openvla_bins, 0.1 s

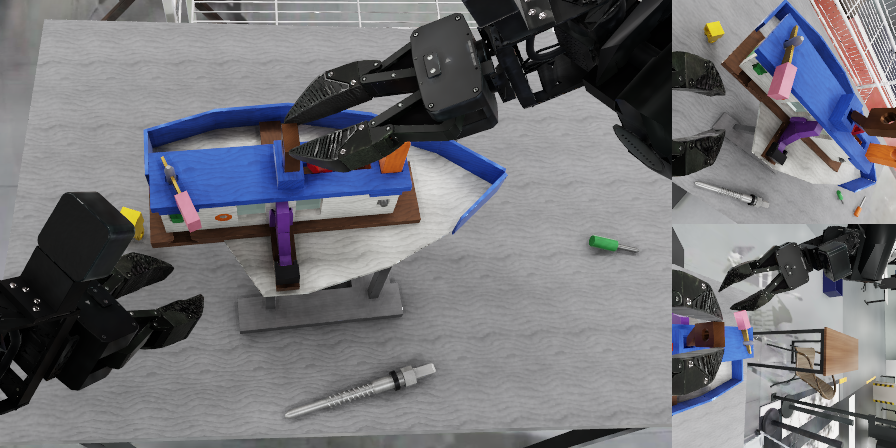R -31 -77 613, -90 28 34, -13 -91 38, 28. L -151 61 689, 39 -14 91, 73 65 -21, 36. Camera 867, 8 -40 -91

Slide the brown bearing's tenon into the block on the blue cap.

128 129 130 127 128 128 0 128 128 128 128 128 128 91
